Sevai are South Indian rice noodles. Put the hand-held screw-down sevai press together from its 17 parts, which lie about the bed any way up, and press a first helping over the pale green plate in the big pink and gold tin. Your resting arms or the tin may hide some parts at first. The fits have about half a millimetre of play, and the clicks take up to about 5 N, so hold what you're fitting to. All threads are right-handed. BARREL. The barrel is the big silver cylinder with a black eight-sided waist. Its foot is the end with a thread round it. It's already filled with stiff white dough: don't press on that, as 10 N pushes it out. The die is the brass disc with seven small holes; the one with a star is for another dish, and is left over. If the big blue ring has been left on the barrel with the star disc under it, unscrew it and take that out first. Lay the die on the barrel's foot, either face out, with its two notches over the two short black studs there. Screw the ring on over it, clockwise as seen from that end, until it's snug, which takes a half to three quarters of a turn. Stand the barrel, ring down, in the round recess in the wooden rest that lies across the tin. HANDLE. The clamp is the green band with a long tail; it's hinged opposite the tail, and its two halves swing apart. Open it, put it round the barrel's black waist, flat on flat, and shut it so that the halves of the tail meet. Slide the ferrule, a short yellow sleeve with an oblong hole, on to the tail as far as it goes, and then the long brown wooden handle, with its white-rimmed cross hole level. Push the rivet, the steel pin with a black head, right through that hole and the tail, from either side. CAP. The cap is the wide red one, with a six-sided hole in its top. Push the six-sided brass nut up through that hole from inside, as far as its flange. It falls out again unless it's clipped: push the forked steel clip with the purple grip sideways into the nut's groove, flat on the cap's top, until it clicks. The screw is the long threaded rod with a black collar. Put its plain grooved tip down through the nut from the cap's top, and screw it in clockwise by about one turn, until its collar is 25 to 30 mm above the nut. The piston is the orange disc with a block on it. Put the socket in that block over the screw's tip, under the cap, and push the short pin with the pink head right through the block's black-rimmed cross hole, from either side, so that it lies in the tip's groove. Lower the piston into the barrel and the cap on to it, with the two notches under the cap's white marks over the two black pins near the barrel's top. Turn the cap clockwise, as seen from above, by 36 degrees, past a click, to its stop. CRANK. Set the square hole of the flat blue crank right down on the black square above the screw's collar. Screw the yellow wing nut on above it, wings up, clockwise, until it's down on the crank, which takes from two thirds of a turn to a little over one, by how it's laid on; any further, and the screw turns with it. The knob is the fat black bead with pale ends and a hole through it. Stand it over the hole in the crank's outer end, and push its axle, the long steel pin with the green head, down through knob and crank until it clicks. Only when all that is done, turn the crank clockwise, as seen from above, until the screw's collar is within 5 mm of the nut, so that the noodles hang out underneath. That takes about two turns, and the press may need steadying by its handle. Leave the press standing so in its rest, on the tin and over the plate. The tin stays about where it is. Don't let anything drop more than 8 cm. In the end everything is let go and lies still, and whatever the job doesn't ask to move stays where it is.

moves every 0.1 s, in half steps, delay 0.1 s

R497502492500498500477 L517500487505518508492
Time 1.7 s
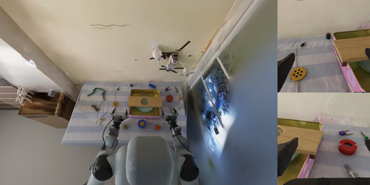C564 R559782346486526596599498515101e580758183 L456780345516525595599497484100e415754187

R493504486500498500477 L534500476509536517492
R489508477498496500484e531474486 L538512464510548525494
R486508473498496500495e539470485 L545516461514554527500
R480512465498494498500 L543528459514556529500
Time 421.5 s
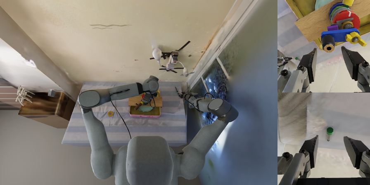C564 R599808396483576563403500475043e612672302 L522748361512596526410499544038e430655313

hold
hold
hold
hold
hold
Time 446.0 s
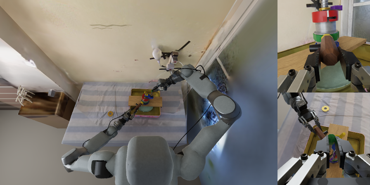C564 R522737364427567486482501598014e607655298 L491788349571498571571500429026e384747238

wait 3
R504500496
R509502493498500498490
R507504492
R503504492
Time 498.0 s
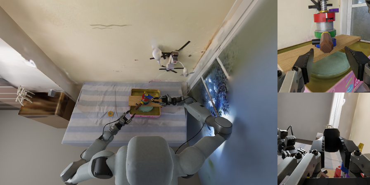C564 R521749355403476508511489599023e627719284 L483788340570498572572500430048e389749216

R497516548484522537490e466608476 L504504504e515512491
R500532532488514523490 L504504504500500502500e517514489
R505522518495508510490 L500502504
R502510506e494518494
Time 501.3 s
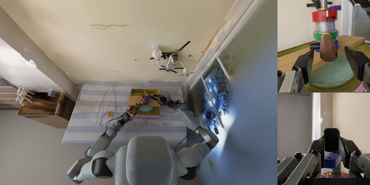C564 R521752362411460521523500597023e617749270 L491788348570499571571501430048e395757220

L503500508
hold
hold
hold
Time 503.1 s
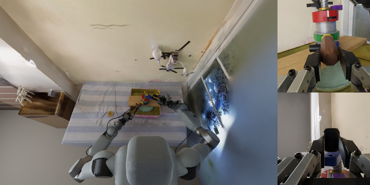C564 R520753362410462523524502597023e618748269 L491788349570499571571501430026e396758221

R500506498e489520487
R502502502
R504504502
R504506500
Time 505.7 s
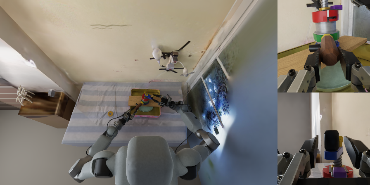C564 R525755360409464522523502597043e619750265 L491788349570499571571501430026e396758221

R562524474518494463500e541458481
R542532471525492450500e543448487
R534524472529490448500
R534522474531488448500
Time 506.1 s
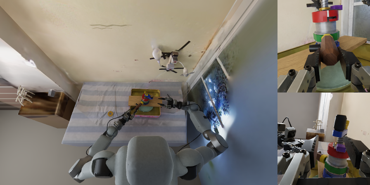C564 R536763353401490514515483597043e627741262 L491788349570499571571501430026e396758221

R530524478533486450500
R529524480537486450500
R529524486539486452500
R531524488541486455500
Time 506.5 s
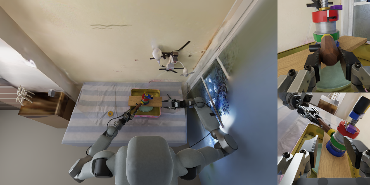C564 R545772348405530506491455589043e634729260 L491788349570499571571501430026e396758221

R529524492543484457500
R529522492543482459500
R526522496543482459500
R528524498543480459500e509490479
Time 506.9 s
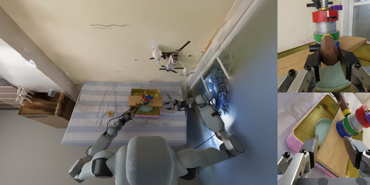C564 R553779348419558509464438569043e638723257 L491788349570499571571501430026e396758221

R526524504543476461500e503500486
R525526512543476463500
R527528520540472465500
R527528524540468465500
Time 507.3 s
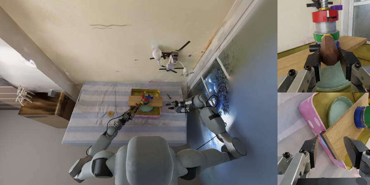C564 R560786351437575518435436540043e639718257 L491788349570499571571501430026e396758221

R530530528538466464500
R540536531541462461500e508420531
R544540537541458457500e500456526
R536536536537462460500
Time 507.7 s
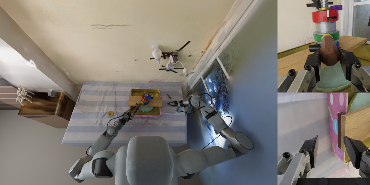C564 R568794359454584528413451504043e641707262 L491788349570499571571501430026e396758221

R527534546532462464500
R525536550528460466500
R528540558524460464500
R534540564522460463500
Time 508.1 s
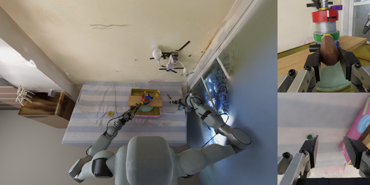C564 R575801370469588537407480469043e639706268 L491788349570499571571501430026e396758221

R526530556518466471500
R525526546514474475500e485482541
R512512525507486486500e490478527
R502502506
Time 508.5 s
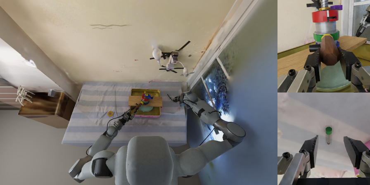C564 R580806379477588540413499451043e636706274 L491788349570499571571501430026e396758221

hold
hold
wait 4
R495516508500500500493
R491534515500498500493
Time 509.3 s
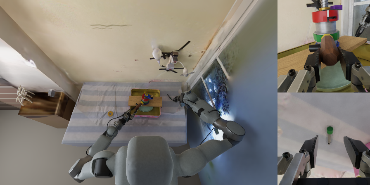C564 R580807380477588541413500450042e635705277 L491788349570499571571501430026e396758221

R487546515500498500494
R491548513e480500535
R493544512e480494535
R497538514
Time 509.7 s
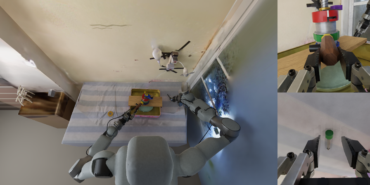C564 R577816383476588540414500449036e632707282 L491788349570499571571501430026e396758221

R499520510
R500510502
R500504498
R498504498
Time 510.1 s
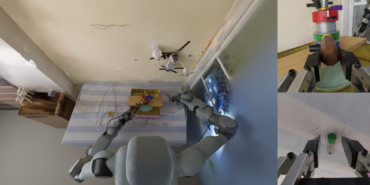C564 R577818385476588541414500449036e630707285 L491788349570499571571501430026e396758221

R498504498
R498504498
hold
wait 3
R500500500500500500464
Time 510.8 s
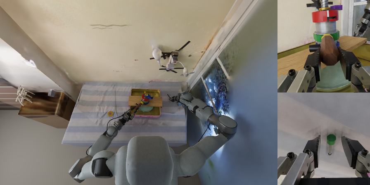C564 R576818384476588541414500449036e630707285 L491788349570499571571501430026e396758221

R500500500500500500464
R500500500500500500476
R500500500500500500487
R500500500500500500487
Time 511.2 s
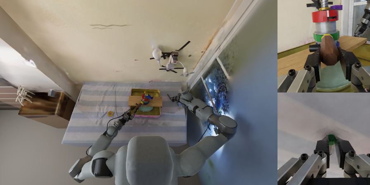C564 R576818384476588541414500449014e631707284 L491788349570499571571501430026e396758221

R500500500500500500487
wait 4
R500480500
R500462500500502502490
R500456504507522516490
R498464504512540531490e527494454
R497482492512548535490e527500450
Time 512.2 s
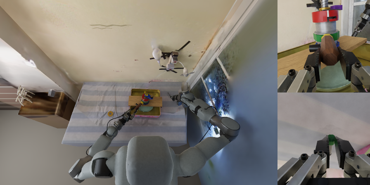C564 R576811386473583548407491463014e633706280 L491788349570499571571501430026e396758221

R495488488510548535490
R481470481506548536490
R477452478502550536490
R462420475496548536490
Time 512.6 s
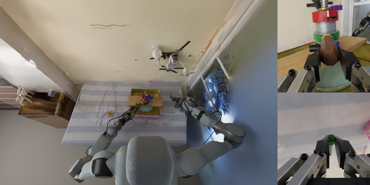C564 R575805384474574563405468500014e637706271 L491788349570499571571501430026e396758221

R452402469490546535490
R446386474490546535490
R446384474490546535490
R448384475488546535490
